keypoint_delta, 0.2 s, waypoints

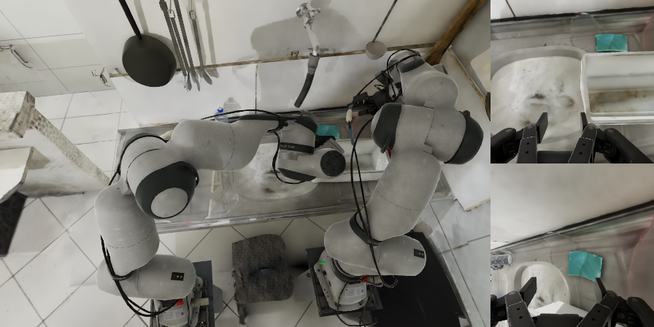R 455 965 767, -60 78 18, 79 62 -2, 81. L 216 937 488, 1 89 47, 100 0 -2, 50. Camera 1135, -2 88 47, 100 2 0

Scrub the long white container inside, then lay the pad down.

R507511496508511500504500495 L500500500495500500504500499
